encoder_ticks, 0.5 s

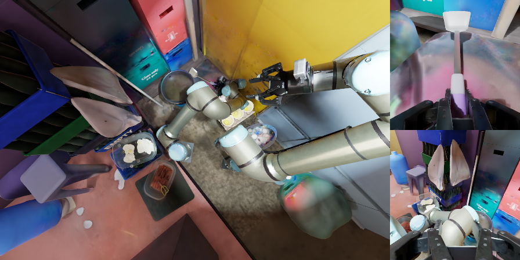R joints 45 -89 36 10 -57 28, 301 -113 913, -4 82 -57, 100 4 -1, 55. L joints 48 -38 88 -118 -50 57, 645 36 126, 21 68 -70, 95 -30 0, 26. Camera 71 10 1439, 10 10 -99, 16 -98 -8
2560,1032,2456,2160,1398,2370,55,2598,1621,3050,710,1477,2702,26

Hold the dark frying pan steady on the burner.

2560,1032,2456,2160,1398,2370,55,2598,1627,3047,706,1478,2702,0
